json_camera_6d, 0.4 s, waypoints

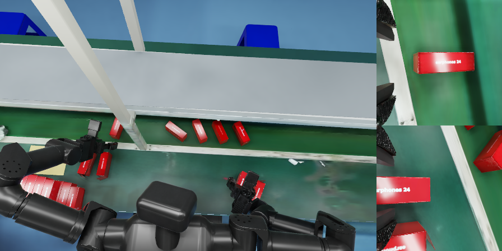R 263 289 1195, 20 -12 97, 89 43 -14, 64. L -419 84 1239, 10 -7 99, 97 25 -8, 64. Camera 1277, 1 -35 -94
{"right": {"position": [0.263, 0.289, 1.195], "rotation": [0.397, -0.898, -0.191, 0.895, 0.425, -0.137], "gripper": 0.064}, "left": {"position": [-0.419, 0.084, 1.239], "rotation": [0.238, -0.967, -0.095, 0.966, 0.245, -0.077], "gripper": 0.064}}

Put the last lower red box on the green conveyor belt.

{"right": {"position": [0.267, 0.299, 1.211], "rotation": [0.397, -0.898, -0.190, 0.893, 0.426, -0.144], "gripper": 0.026}, "left": {"position": [-0.419, 0.084, 1.238], "rotation": [0.237, -0.966, -0.099, 0.966, 0.246, -0.084], "gripper": 0.064}}
